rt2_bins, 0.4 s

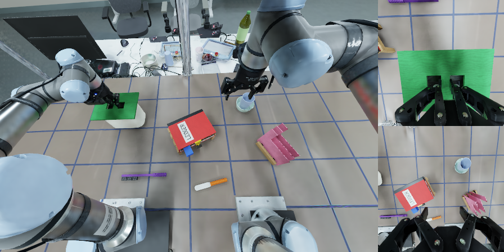R 498 -215 373, -1 -1 -100, -1 -100 1, 87. L 617 417 196, 1 0 -100, -1 100 0, 24. Camera 181 -34 810, 42 3 -91, -2 -100 -5

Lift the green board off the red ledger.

0 128 128 128 128 128 128 0 128 128 128 128 128 128 255
